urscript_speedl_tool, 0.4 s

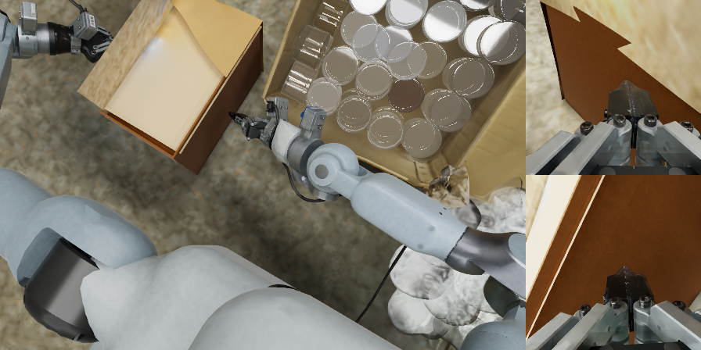R -71 930 299, -69 50 52, 67 71 21, 0. L -293 925 465, 87 47 16, 23 -10 -97, 0. Camera 1199, 0 99 17, 100 0 0

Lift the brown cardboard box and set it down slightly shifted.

speedl(in_tool([0.000, 0.000, 0.002, 0.00, 0.00, 0.00]), a=5) # right
rq_move(255) # right
speedl(in_tool([0.000, 0.000, 0.001, 0.00, 0.00, 0.00]), a=5) # left
rq_move(255) # left
